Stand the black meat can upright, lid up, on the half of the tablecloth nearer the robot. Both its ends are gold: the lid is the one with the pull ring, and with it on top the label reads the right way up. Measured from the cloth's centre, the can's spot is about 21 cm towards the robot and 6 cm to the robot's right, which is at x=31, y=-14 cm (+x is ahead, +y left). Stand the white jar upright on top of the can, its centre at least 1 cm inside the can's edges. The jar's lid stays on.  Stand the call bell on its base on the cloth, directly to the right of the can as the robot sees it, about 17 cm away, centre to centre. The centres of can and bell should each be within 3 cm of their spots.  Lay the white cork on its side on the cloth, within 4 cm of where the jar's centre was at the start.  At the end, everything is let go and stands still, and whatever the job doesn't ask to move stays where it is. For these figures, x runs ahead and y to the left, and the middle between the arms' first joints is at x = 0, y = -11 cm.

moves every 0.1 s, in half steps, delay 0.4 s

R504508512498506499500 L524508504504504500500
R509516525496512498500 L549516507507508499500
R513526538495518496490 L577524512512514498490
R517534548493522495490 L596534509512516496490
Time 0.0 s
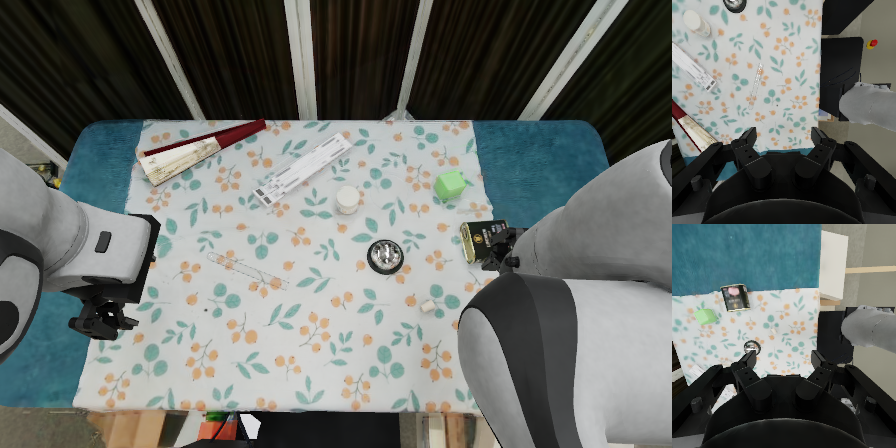C567 R552629275500600502496502400085e548545156 L429631279501600499495499400085e422545162

R519538553492524494494 L602538509513516495493
R520538556490524494494 L603542508513514495494
R520538556490524494494 L600542509515514495494
R522538557490524492494 L600542509515514495494
R522538557490524492494 L600542509512514496494
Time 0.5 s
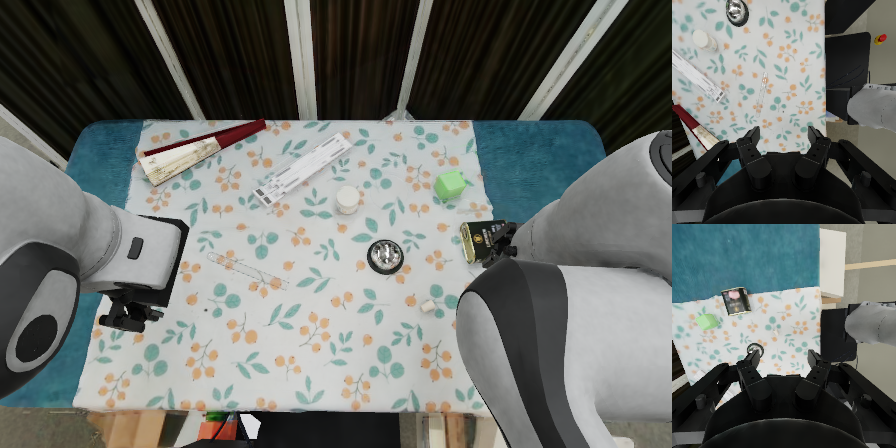C567 R553631279501600501488501401075e548543161 L440633282502600506486506401075e421545162

R524538557490524492494 L600540509512514496494
R524538557490524492500 L599540510513514495500
R519528544494518493500 L571532505509508495500
R519530544494518493494 L571534505508508497494
R518530546493520491494 L575534507509510495494
